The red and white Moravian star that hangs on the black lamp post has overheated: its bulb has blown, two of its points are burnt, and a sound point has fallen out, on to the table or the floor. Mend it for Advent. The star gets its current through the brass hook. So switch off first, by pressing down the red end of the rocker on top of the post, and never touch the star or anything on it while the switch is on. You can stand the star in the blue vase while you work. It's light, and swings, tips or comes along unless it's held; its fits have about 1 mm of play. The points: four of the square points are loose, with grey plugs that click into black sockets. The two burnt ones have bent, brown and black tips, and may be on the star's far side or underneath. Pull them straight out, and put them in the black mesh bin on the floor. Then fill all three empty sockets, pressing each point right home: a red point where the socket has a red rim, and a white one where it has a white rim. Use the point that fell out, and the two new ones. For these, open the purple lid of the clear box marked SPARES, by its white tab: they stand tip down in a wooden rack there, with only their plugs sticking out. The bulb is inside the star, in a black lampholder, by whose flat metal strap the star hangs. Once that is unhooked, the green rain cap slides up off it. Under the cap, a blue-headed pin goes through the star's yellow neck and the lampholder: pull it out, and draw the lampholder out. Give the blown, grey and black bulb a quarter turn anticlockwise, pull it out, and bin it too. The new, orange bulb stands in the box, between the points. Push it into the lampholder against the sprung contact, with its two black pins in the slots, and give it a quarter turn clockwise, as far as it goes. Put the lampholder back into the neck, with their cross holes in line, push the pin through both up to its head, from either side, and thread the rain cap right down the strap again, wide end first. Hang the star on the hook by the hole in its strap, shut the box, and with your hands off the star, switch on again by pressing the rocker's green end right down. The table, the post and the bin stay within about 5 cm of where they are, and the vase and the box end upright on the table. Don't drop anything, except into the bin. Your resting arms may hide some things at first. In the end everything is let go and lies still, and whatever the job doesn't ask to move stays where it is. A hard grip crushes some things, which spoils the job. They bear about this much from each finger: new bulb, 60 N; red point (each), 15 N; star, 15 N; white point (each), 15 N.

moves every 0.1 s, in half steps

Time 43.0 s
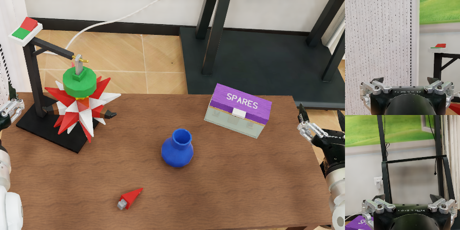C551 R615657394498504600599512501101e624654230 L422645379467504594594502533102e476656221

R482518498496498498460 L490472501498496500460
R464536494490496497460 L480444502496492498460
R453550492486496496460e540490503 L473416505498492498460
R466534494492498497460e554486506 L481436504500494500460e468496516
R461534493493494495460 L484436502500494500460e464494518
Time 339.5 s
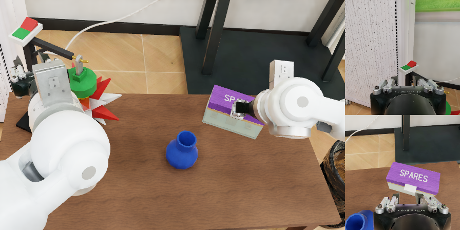C551 R571675395501583556600499500036e659603327 L448621379458531585590500544036e421621252

hold
hold
hold
hold
hold
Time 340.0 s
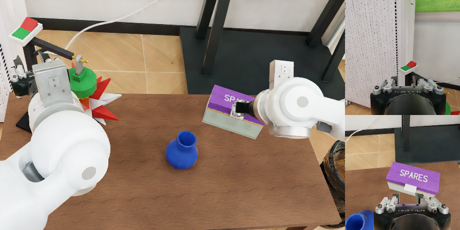C551 R571675395501583556600499500036e659603327 L448621379458531585590500544036e421621252

hold
hold
hold
hold
hold
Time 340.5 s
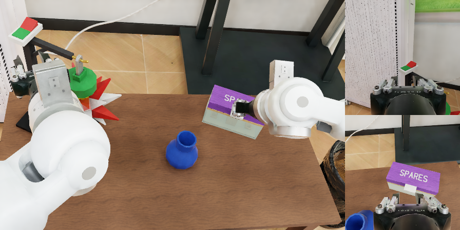C551 R571675395501583556600499500036e659603327 L448621379458531585590500544036e421621252

done
